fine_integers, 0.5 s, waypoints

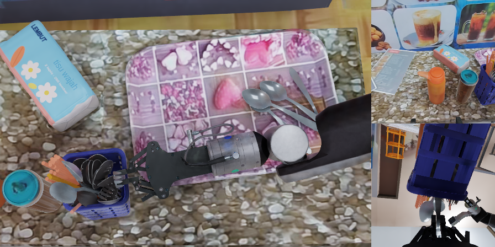R 323 101 206, 15 99 -3, -97 14 -21, 7. L 259 442 258, 76 -28 -58, -36 -93 -2, 69. Camera 178 53 959, 25 -9 -97, -35 -94 0
32293,10072,20645,-12262,11459,9300,675,25901,44192,25799,26153,-5091,13591,6940

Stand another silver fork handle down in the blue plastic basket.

31812,10574,19357,-12372,11342,9122,446,25901,44192,25799,26153,-5091,13591,6940
